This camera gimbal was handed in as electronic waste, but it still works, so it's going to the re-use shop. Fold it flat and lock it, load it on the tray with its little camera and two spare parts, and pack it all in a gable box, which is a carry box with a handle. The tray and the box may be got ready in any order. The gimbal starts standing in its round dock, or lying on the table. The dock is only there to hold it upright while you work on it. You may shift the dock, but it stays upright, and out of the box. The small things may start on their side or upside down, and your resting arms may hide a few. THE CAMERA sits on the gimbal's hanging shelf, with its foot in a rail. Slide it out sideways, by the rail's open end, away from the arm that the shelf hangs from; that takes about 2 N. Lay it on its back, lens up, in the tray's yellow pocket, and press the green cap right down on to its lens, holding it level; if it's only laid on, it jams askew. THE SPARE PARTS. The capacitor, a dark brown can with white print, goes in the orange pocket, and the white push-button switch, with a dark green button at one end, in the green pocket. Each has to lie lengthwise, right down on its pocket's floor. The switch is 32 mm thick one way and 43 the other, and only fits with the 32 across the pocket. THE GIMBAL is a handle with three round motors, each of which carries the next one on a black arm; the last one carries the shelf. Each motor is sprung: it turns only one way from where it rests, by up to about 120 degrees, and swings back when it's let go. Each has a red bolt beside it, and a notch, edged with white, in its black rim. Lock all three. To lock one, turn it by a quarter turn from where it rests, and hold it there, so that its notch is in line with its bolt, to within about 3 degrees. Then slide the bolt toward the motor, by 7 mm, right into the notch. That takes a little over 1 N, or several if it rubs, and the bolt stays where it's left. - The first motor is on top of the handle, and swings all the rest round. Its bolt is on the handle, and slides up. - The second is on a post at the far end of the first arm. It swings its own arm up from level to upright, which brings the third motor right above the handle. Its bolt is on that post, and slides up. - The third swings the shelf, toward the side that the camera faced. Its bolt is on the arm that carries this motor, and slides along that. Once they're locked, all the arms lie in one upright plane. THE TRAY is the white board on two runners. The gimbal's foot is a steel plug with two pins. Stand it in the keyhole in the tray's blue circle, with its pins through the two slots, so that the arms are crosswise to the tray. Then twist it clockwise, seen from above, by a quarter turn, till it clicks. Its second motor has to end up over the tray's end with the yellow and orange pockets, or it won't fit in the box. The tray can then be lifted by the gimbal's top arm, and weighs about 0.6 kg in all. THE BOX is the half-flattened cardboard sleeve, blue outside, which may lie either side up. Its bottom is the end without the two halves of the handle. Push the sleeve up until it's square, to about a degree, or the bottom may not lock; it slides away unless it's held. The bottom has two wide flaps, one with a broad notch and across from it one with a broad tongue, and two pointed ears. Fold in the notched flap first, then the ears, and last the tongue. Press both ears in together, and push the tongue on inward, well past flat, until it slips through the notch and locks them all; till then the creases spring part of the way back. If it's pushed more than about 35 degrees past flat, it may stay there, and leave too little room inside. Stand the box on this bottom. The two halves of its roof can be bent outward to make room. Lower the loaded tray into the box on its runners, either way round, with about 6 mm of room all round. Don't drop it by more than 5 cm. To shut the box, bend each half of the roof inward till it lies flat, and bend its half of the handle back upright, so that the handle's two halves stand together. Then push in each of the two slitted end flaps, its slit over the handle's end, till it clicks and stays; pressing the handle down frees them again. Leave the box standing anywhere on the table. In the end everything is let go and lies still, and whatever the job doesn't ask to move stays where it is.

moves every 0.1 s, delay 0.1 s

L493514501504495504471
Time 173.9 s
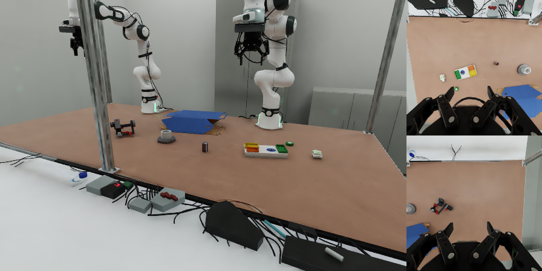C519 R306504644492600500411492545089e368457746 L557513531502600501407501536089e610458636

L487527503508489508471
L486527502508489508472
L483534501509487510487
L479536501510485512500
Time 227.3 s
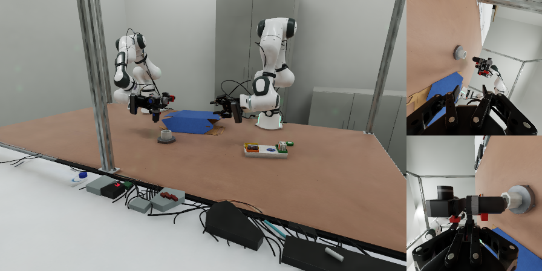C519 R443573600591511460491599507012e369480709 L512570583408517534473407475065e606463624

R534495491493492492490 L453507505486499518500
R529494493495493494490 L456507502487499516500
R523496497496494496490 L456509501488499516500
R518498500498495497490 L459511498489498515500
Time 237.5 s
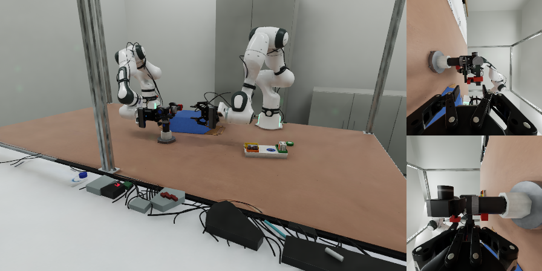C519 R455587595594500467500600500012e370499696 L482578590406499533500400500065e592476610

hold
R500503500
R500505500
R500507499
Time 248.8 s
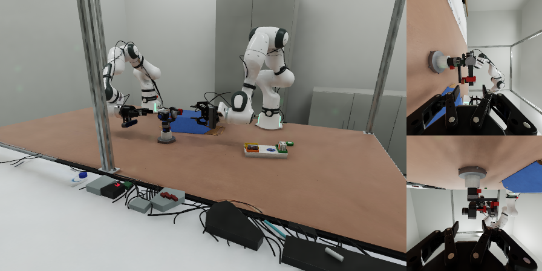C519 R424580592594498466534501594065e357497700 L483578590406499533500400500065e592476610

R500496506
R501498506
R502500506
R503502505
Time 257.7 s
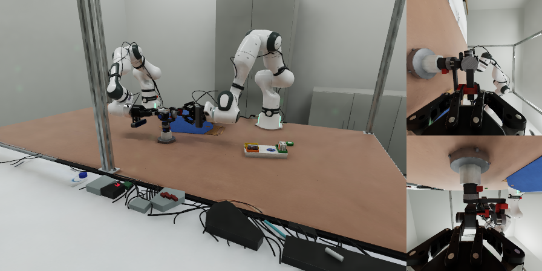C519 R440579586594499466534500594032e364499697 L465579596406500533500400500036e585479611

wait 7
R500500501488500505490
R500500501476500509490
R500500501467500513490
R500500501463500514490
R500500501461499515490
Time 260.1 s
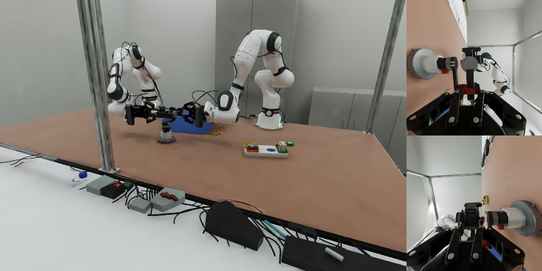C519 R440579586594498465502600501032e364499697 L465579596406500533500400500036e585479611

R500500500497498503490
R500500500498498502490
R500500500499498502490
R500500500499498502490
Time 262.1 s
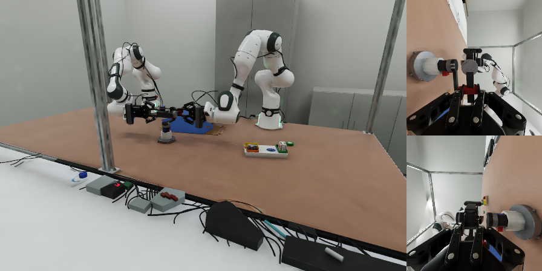C519 R440579586594499466499600496032e365499696 L464578594405500532500400500036e585480610

L498500496
R501500502 L498500497
R502500502 L499500498
R502500503 L499500498
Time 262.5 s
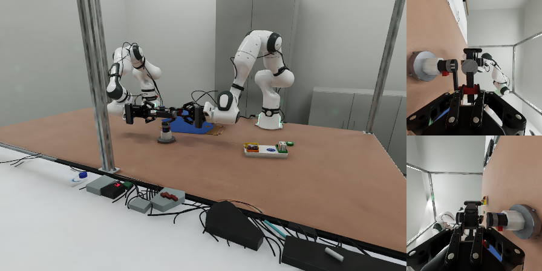C519 R440579586594499466499600496032e365499696 L464578594406501533500400500036e585480610

R502500503 L499500498
R502500503 L499500498
R502500503 L499500498
R502500503 L499500498
R502500503 L499500498
R502500503 L499500498
R502500503 L499500499
R502500503 L499500499
R502500503 L499500499
R502500503 L499500499
R502500503 L499500499
R502500503
R502500503
R502500502 L499499499
R502500502 L500499499
R502500502 L500499499500500500523
R502500502 L500499499500500500523
R501500502 L500499499500500500523
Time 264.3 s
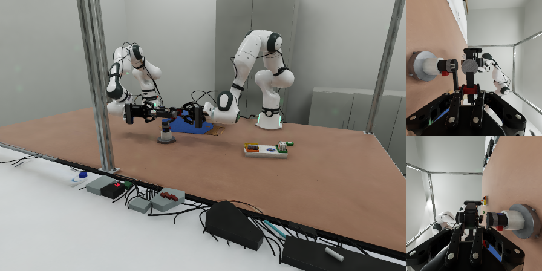C519 R440579586594500466499600496032e365499697 L464578593406501534499400501039e585480610

L499499501501500500518
R497500498 L499500506501500500506
R497500498 L500501510
R497500498 L500501511
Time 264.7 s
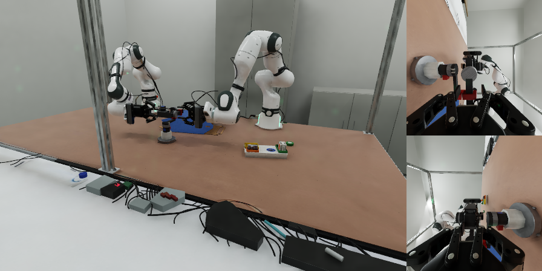C519 R441579587594500467499600497032e366499697 L464578590405501533500400502060e585481609

R497500498 L500500511
R497500498 L500500511
R497500498 L500499511
R497500498 L500500511
R497500498 L500499511
R498500498 L500499511
R498500498 L500500511
R498500497501500499490 L496500502
R497499497503500499490 L492500493502502500500
R497499497503500499490 L492500494
R497499496504500498490 L491501492
R497499496504500498490 L491503493
R497499496504500498490 L492503494501503499500
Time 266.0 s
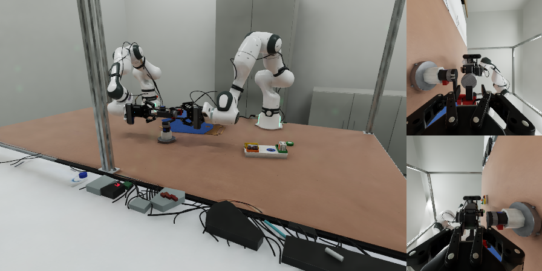C519 R441579587594500467500600499032e365499697 L462578585405500532500400501060e584483608

R497499496503500499490 L494502499
R498499496 L494502501
R498499496 L495502503
R498499496 L495502503
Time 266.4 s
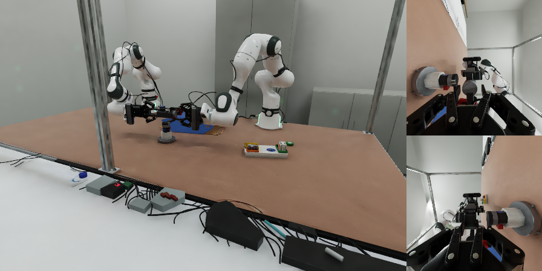C519 R440579587594500467500600500032e365499697 L460578581406500533500400501060e583485606

R498499496 L495502503501503499500
R498499496 L495502502501503499500
R498500496 L495502502502503499500
R499500496 L496502504
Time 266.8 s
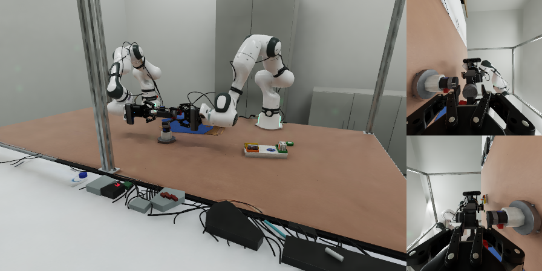C519 R440579587594500467501600502032e365499697 L459578579406500533500400501060e583486605

R499500496 L497502508
R499500496 L498501510
R499500496 L499501512
R499500496 L499500512
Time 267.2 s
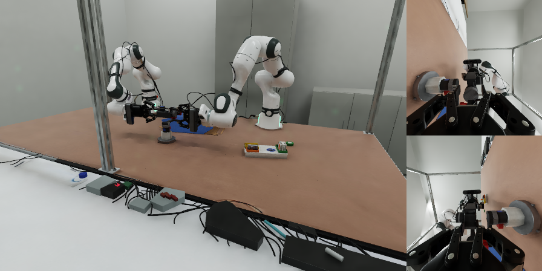C519 R440579587594500467501600502032e365499697 L458578577406500533500400501060e582488604

R499500496 L499500513
R499500496 L499500513
R500500497 L499500513
R500500497 L499500513
R501500497 L499500513
R501500497 L499500512
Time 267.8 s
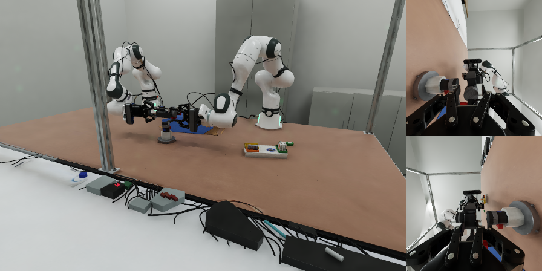C519 R440579587594500467500600502032e365499697 L458578577406500534500400500060e582488604

R501500497 L499499510
R501500497 L500500507
R501500497 L502500504
R501500497 L503500502
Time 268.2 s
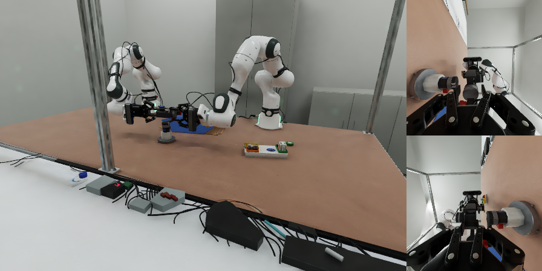C519 R440579586594500467500600502032e365499697 L457578579407500536500400500060e582488604

R501500498 L503500501
L503500501
L503500501
L503500501
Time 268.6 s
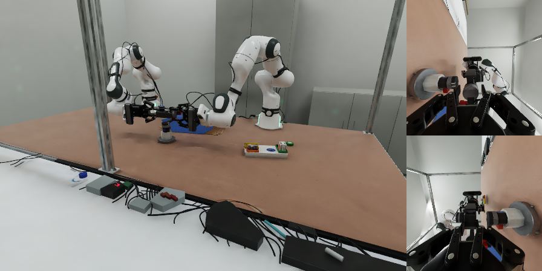C519 R440579586594500467500600502032e365499697 L457578580407500536500400499060e582488604

L503500501
L503500501
L503500501
L502499501
L502499500
L502498500
L502498499
L502498499
L501498499499499501460
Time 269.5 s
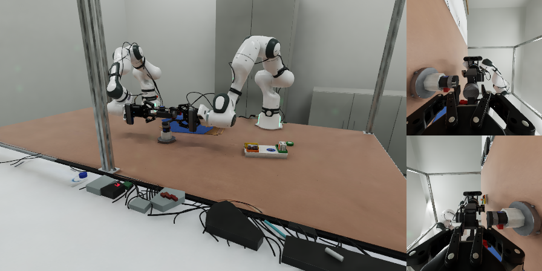C519 R440579586594500467500600502032e365499697 L458579580407500536499400499060e582488604

L501498499499499501460
L501497499499499501460
L501497499499499501460
L501499499499499500460
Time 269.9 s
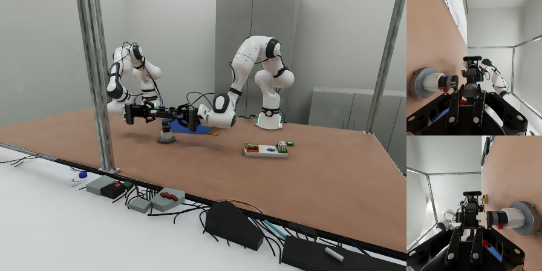C519 R440579586594500467500600502032e365499696 L458579580407500536500400499040e582488604

L501499499499499500460
L501499499499499500460
hold
hold
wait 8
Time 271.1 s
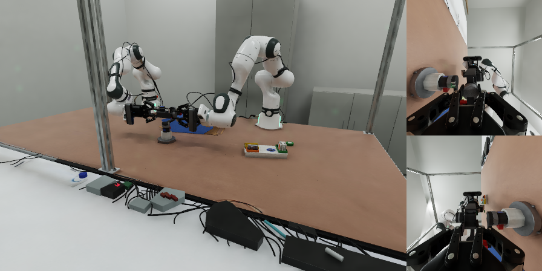C519 R440579586594500467501600502032e365499696 L458579580407500536500400499040e582488604

hold
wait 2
R497500500500502500490
R496500500500504500490
R496500501500506500490
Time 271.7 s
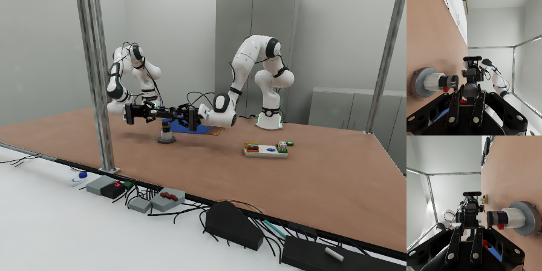C519 R440579586594500467501600502032e365499696 L458579580406500535499400500040e582487605

R495500502499507500490
R491499504500506501490
R487499506500504502490
R487499507501503503490
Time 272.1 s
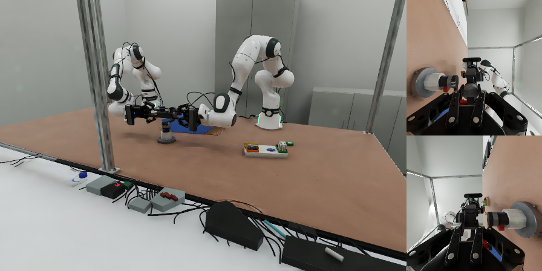C519 R440579585593497463503600501032e366499696 L458579580406500535499400500040e582487605

R484499509501503503490
R481498510501503503490
R482498510501502503490
R481498511500502503490
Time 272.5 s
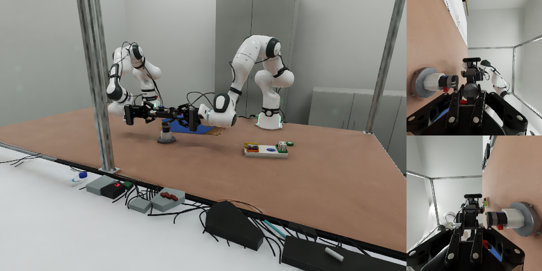C519 R439579586592497462503600501032e365499697 L458579580406500535500400500040e582487605

R481498511
R483498511
R482498512
R480498513
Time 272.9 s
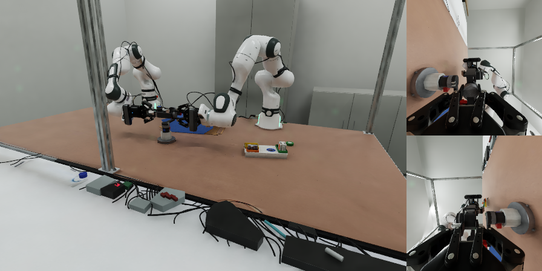C519 R436579586592497461503600501032e364498698 L458579580406500535500400500040e582487605

R482498512
R481498513
R480498514
R482498513500500503490
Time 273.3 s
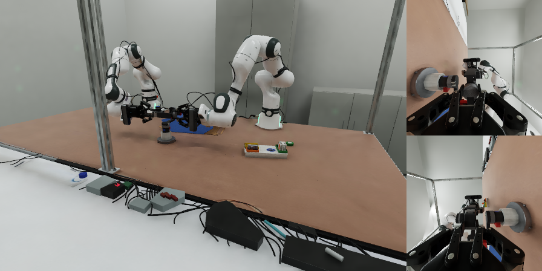C519 R433579587592497460504600501032e362497698 L458579580406500535500400500040e582487605

R481498514500500503490
R482498514500499503490
R484498515500499503490
R485498516500498504490
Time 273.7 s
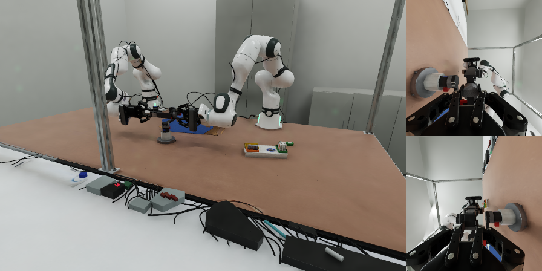C519 R430579587591496459504600501032e361497699 L458579580406500535500400500040e582487605

R486498517501498504490
R488498518501498504490
R493498519501497503490
R499498521501496503490
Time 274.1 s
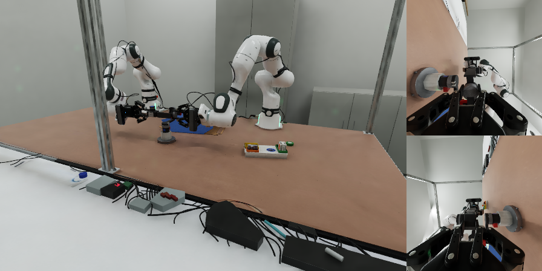C519 R425579586590497457504600501032e360497699 L458579580406500535500400500040e582487605

R504499522501495503490
R506499523501495503490
R506499523501495503490
R506499523501495503490
R506499523501495503490
R506499523501495503490
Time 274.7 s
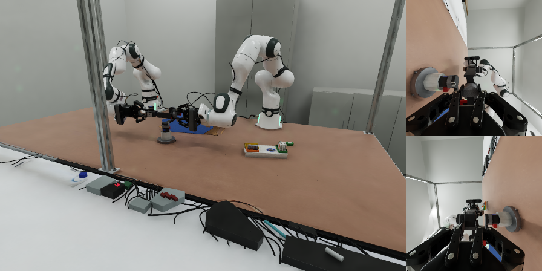C519 R424579586590497457504600501032e359496700 L458579580406500535500400500040e582487605

R505499520501496503490
R503500515501497502490
R501501510
R500502506
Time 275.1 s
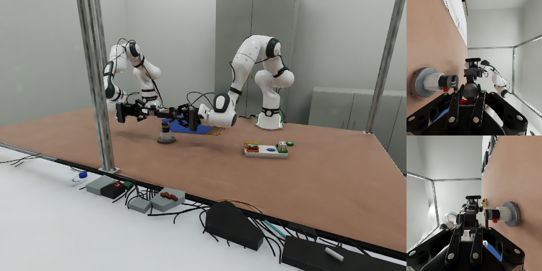C519 R425578590592499460501600501032e359494701 L458579580406500535500400500040e582487605

R499503504
R499504503
R500503502
R500503502
R500503502
R500503502
R500503502 L499500501500501500520
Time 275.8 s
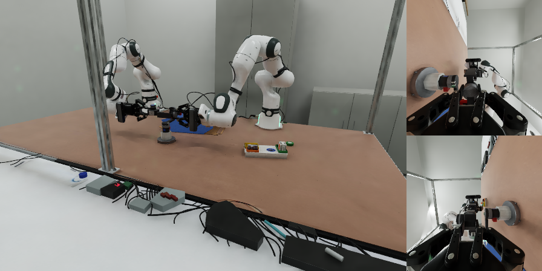C519 R425578591592500460501600501032e359493701 L458578580406500535500400500040e582487605

R500502502 L499500501500501500520
R500502501 L499500501500500500520
L499501499500500500514
L499504496
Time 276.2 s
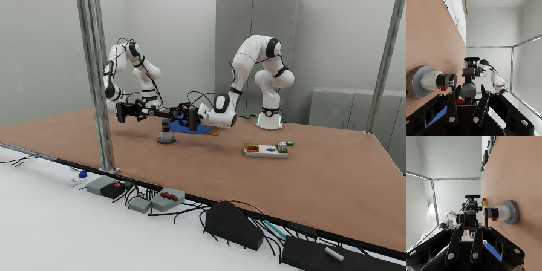C519 R425578592592500461501600502032e359493701 L458577581407498536501400498059e582487604

L499506496498499498500
L499507495497498498500
L499507495497498498500
L499507495497498498500
L499507495497498498500
L499507495497498498500
L499507495497498498500
L499507495497498498500
L499506495497498499500
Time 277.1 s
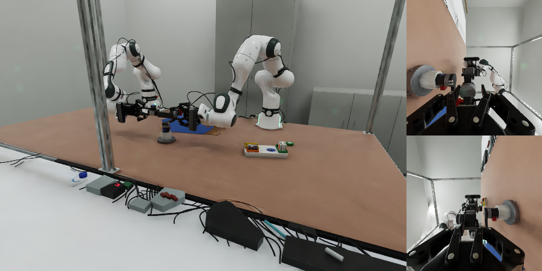C519 R425578592592500461501600502032e359493701 L458577581407498536501400498060e582487604

R494501502 L513502491
R488501504 L526498486
R482501507 L539496483
R485500505 L535495488
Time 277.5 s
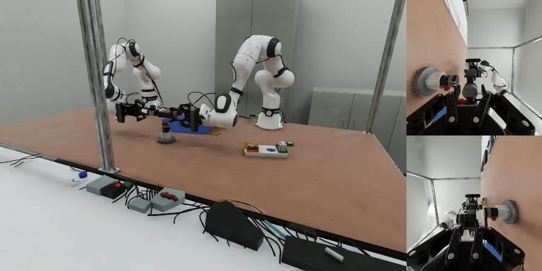C519 R423579592592500461501600501032e359493702 L461578578406501535499400499060e583486604

R489499510 L530480495500499498500
R494499515 L522467501500498495500
R498498515 L514468506501499494500
R504497521 L510466507501496487500
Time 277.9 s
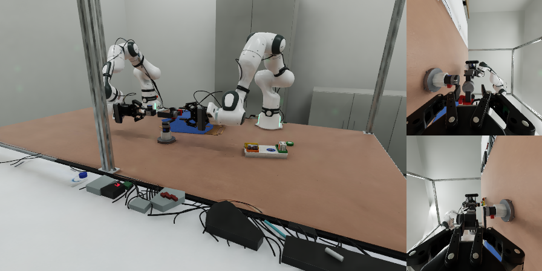C519 R419580595592499461502600502032e357493702 L469574573406502533498400500060e588482606

R508494527499499502490 L507469507502493481500
R512492533 L505469509502491477500
R514490536 L503467512502490475500
R514490537498500502490 L503466514502490475500
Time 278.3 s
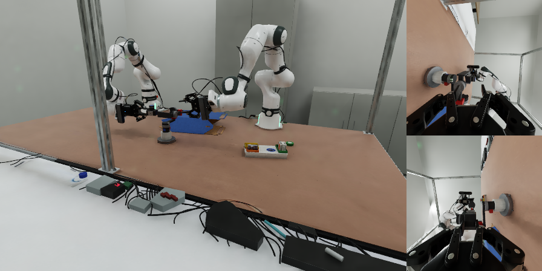C519 R421581602593498463503600502032e357490704 L470565572405518527481402497060e592471617

R514489536 L503467514502489475500
R514489535498501501490 L501469515502489475500
R513489533 L499472517503489475500
R513489532499502500490 L495477521503489476500
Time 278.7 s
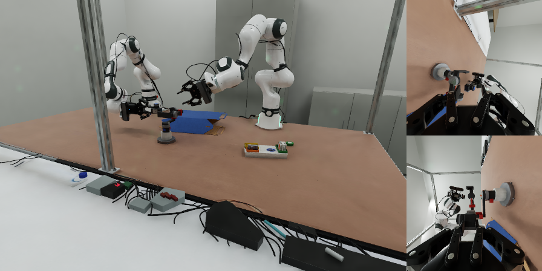C519 R425580611594499465502600501032e358486707 L470556574410539518459409493060e596462631

R513488531 L492481523503489477500
R513488531499502500490 L488486526503489477500
R513488531 L486490528503488477500
R508489521498503501490 L483494528503488477500
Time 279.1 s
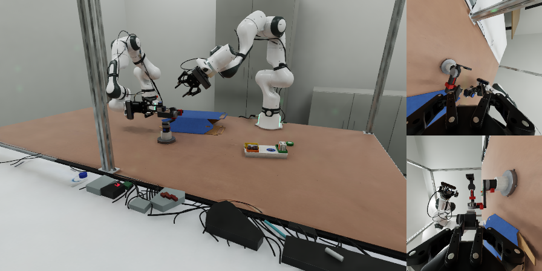C519 R429580621594498467502600501032e359482710 L468548579422561510438423486060e599458642

R504489511498504501490 L481495528503488478500
R500490502499504501490 L479497527504488478500
R498490497499504501490 L478499527504488478500
R498491496499504501490 L478501528505489477500
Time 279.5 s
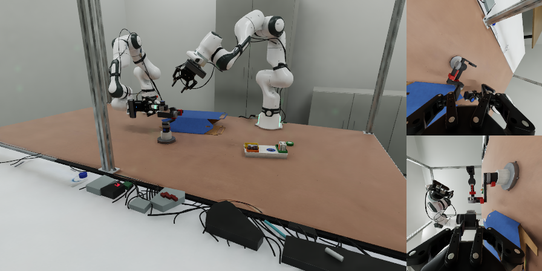C519 R432579628595498468502600501032e360479712 L463545589441581501422443475060e598458645

R499491496499504500490 L477504526505489476500
R499492496499504500490 L475507523505489476500
R500492496499503500490 L472509522505489475500
R500492496499503500490 L470510522506485479500
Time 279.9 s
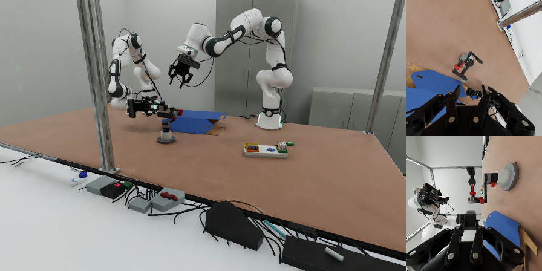C519 R431579627595498468502600500032e360479712 L460542598462592497414463464060e594459645

R500492496499503500490 L468510522506481484500
R500492496499503501490 L469510523506478487500
R500492496499503501490 L472510524506476489500
R500493497499503501490 L474508524505475489500
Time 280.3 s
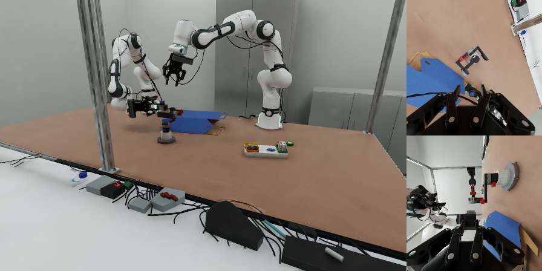C519 R431578627595498467502600500032e360479713 L454542606476597497418478446060e585464642

R499494497499503501490 L475507525505475489500
R499495498499503501490 L474508525505475489500
R500495498500503501490 L473511525505475489500
R500495498500503501490 L472517522504475489500
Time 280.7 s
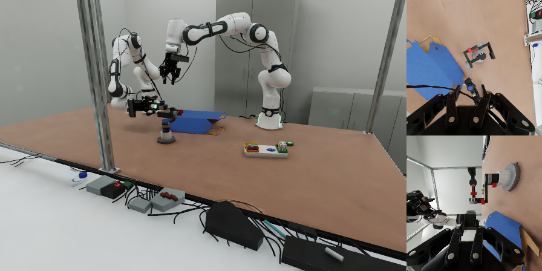C519 R431578627594498467502600500032e360478713 L448541614485599497434488426060e576468642

R500495498500503501490 L471523520504475489500
R500495498 L472530516504476490500
R500495498 L474533511503479491500
R500496499 L479531507503484492500
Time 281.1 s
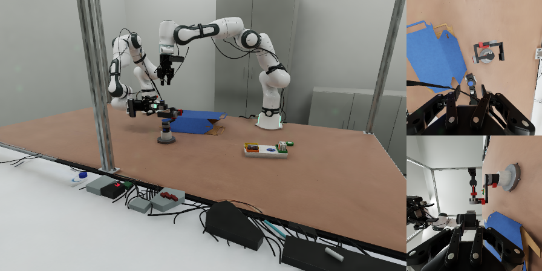C519 R432577627594498466503600500032e360478713 L442545620494600499454496411060e566476642

L483528505502490494500
L486523504501495496500
R499502499 L489520504500498496500
R499502499 L493518505500499496500
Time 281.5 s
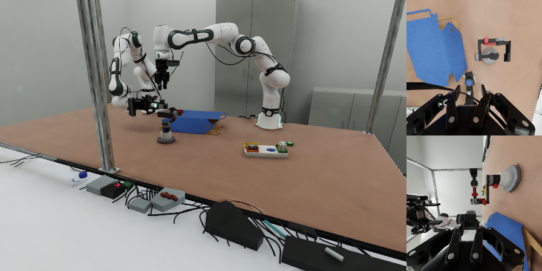C519 R432576627594499465501600500032e361476714 L438551621497600500464499407060e559484642

R500502499 L494517505500499497500
R500502498 L494518505500499497500
R500502498 L494519505500500497500e486516508
R500501498 L493518505e486516509
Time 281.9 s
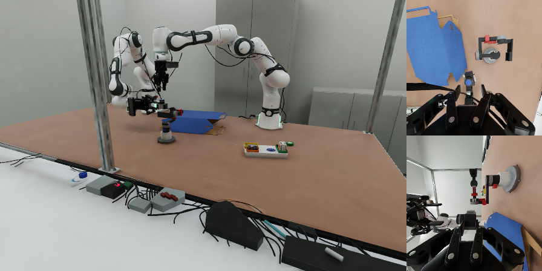C519 R431576627594499465501600500032e361476715 L437553621498600500465499406060e557486642

R500501498 L493516507
R500501498 L493514511
R500501498 L494512511503501498500
R500501498 L494511509503501499500
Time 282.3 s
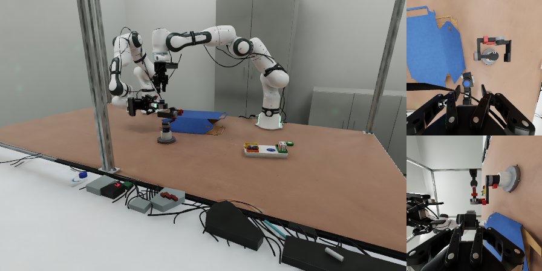C519 R431576627594499465501600500032e361476715 L436555620499600497465497406060e556487643

R500501498 L495511509504501499500
R500501498 L495511509504501498500
R500501498 L495511510504501498500
R500501498 L495512510504501498500
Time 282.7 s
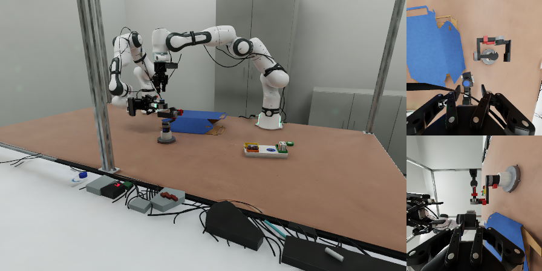C519 R431576627594499465501600500032e361476715 L436554620499600497465497406060e556487643

R500501498 L496512510504501498500
R500501498 L497512511504501498500
R500501498 L497512511504501498500
R500501498 L497512511504501498500
R500501498 L497512511504501498500
R500501498 L497512511504501498500
R501502499 L497512511504501498500
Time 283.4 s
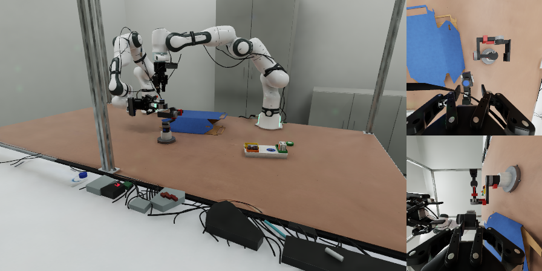C519 R431576627594499465501600500032e361476715 L436555620499600497466497406060e555487643

R501502499 L497510508503501498500
R501502500 L498507505
R501502500 L499503502
R501502500
